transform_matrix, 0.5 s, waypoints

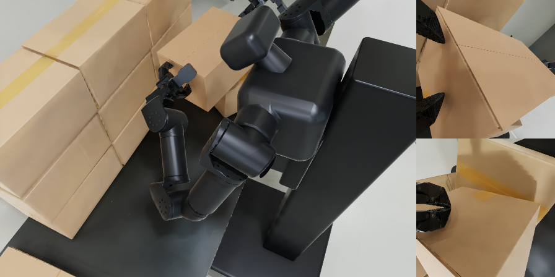R 315 -523 397, 53 36 -77, -4 92 40, 0. L 394 -157 382, 22 -86 -45, -76 14 -63, 84. Camera -87 583 1229, 25 -50 -83, -90 -43 -1
right matrix: -0.845 -0.043 0.534 0.315 0.179 0.917 0.356 -0.523 -0.504 0.397 -0.767 0.397; gripper: 0.000
left matrix: -0.612 -0.761 0.216 0.394 -0.482 0.142 -0.865 -0.157 0.627 -0.634 -0.454 0.382; gripper: 0.084

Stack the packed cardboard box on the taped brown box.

right matrix: -0.850 -0.064 0.522 0.318 0.175 0.901 0.396 -0.535 -0.496 0.428 -0.755 0.391
left matrix: -0.635 -0.751 0.181 0.387 -0.432 0.151 -0.889 -0.198 0.641 -0.643 -0.420 0.385; gripper: 0.081
